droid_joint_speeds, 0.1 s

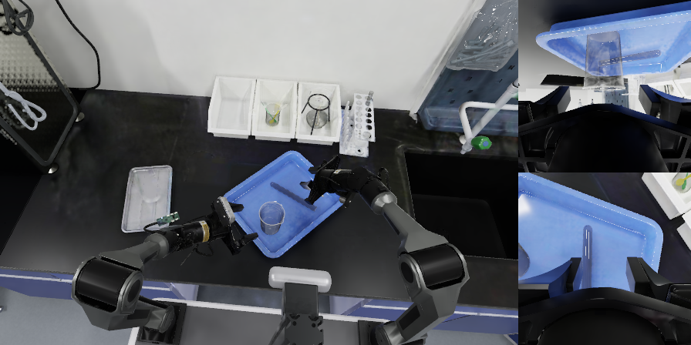R joints 19 101 -70 42 32 105, 409 -83 154, 45 50 -74, 85 -49 19, 43. L joints -12 84 -23 69 -45 -35, 264 95 123, 45 -76 -46, 86 51 1, 85. Camera -100 42 975, 53 3 -85, 8 -100 2

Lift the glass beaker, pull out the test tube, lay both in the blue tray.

[0.00, 0.00, 0.00, 0.00, 0.00, 0.00, 0.49, 0.00, 0.00, 0.00, -0.01, 0.00, 0.01, 0.00]
